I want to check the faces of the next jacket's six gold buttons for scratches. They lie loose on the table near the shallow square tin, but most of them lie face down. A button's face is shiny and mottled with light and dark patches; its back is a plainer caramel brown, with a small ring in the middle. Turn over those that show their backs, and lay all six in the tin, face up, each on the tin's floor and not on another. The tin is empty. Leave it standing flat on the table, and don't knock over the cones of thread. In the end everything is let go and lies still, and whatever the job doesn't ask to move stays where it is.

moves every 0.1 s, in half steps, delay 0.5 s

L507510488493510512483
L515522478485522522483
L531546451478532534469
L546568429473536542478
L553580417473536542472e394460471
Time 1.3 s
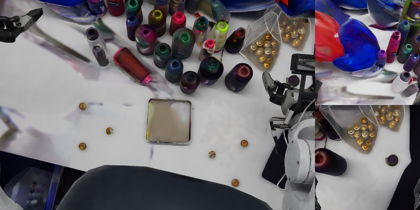C579 R572708312505559581599505491121e560705188 L430673344545526585588503453120e415702226

L555582416475534539483e394454471
L552594413474534537478
L556590412476534535486
L555590414477532533479e439460505
L553588417479530532485e437456520
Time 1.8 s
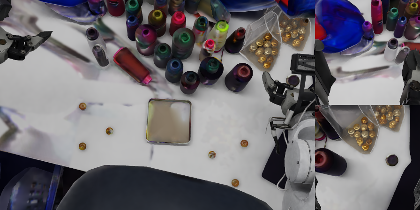C579 R572708312505559581599505491121e560705188 L438684332553552567573512433083e403698226

L547596414477530533479
L551594417477530531486
L549596424479530530490e491486554
L548596428481530530500e499490560
L537604435481528530500
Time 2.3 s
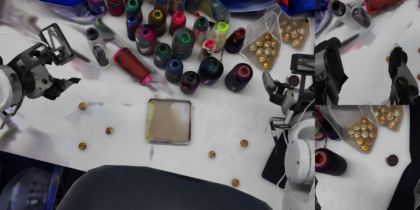C579 R572708312505559581599505491121e560705188 L451706311548579539547515413050e385690224

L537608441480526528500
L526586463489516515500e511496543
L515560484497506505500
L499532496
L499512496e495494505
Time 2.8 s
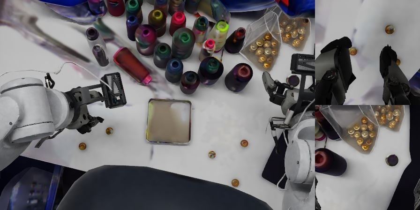C579 R572708312505559581599505491121e560705188 L462731291530594513521507402031e382686234

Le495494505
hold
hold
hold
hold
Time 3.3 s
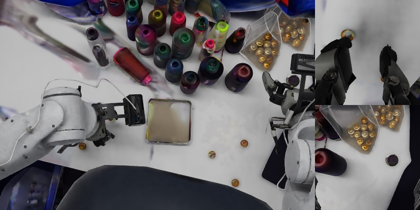C579 R572708312505559581599505491121e560705188 L467747284522597504512502401031e385686241

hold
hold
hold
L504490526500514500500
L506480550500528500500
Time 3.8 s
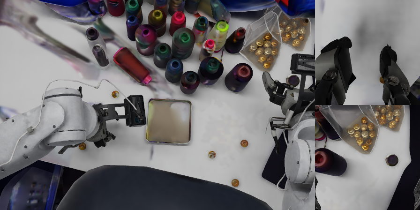C579 R572708312505559581599505491121e560705188 L467747284522597504511501401031e384686242

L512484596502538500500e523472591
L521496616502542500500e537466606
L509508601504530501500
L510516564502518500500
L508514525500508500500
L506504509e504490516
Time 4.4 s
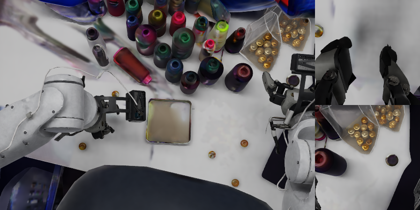C579 R572708312505559581599505491121e560705188 L468745290523597500496500400031e386684247

L506500499e497488511
hold
hold
hold
hold
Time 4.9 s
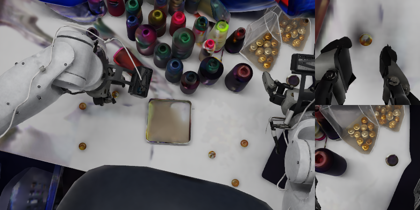C579 R572708312505559581599505491121e560705188 L470747306523597497477502403031e392680261

L499526502
L495552505
L498554499e506498507
L502542493e501488514
L496526501499502502495
L494516501499502502495
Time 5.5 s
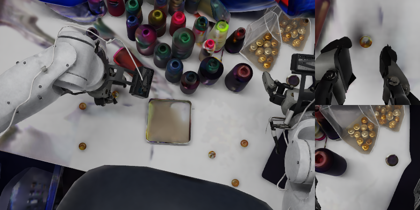C579 R572708312505559581599505491121e560705188 L470748307522597497477502403031e392679263

L499506502500500500495
L500504500500500502495e498492507
L500504498500500502495e498492509
L497506497500500502495
L496504499500500500495
